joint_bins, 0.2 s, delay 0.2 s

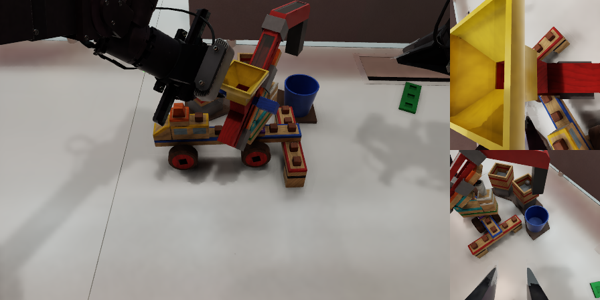R joints -7 89 84 -51 -43 -47, 391 -230 231, 45 64 -62, 81 -58 -2, 26. L joints -21 104 84 -33 37 99, 392 39 165, 20 -74 -64, -67 37 -64, 16. Camera -74 40 533, 68 -2 -74, 0 -100 2

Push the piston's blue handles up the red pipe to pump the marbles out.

128 128 128 128 128 128 78 130 129 127 124 131 136 0
